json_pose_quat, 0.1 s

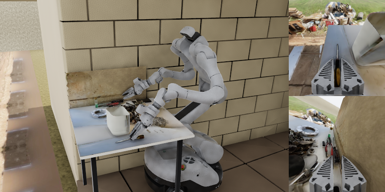R 427 -331 66, 78 -33 -52, -14 -92 38, 34. L 559 309 27, 64 -1 -76, -1 -100 0, 29. Camera 987 1681 827, -33 -88 -34, -94 35 0
{"right": {"position": [0.427, -0.331, 0.066], "rotation": [0.204, 0.872, 0.025, 0.444], "gripper": 0.034}, "left": {"position": [0.559, 0.309, 0.027], "rotation": [0.002, 0.939, -0.005, 0.343], "gripper": 0.029}}

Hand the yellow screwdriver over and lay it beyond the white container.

{"right": {"position": [0.448, -0.336, 0.051], "rotation": [0.198, 0.885, 0.027, 0.421]}, "left": {"position": [0.555, 0.310, 0.048], "rotation": [0.003, 0.938, 0.000, 0.348], "gripper": 0.037}}
